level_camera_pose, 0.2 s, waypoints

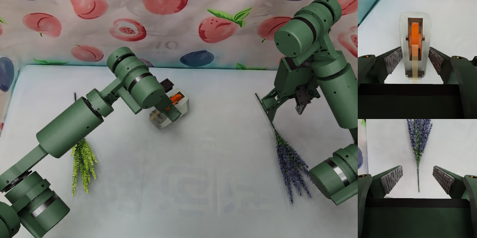R 277 800 429, 6 100 -6, -97 4 -26, 70. L -30 870 481, 24 95 21, 66 0 -75, 57. Camera 921, 0 89 46, 100 0 0
R569700357506600494403504474070 L493718370524595521566500425057

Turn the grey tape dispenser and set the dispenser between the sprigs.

R569700357506600494403504474072 L493718367526595519558500419016
